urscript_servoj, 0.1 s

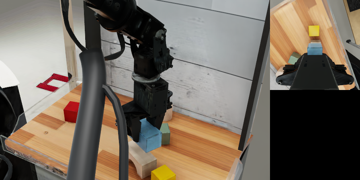R joints -12 5 35 1 54 104, 252 -59 81, -3 1 -100, -88 47 3, 29. Camera -136 -258 436, 74 40 -54, 48 -88 0
servoj([-0.2120, 0.0859, 0.6031, 0.0249, 0.9373, 1.8079])
rq_move(123)

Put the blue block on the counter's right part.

servoj([-0.2736, 0.1132, 0.5352, 0.0273, 0.9622, 1.6049])
rq_move(174)
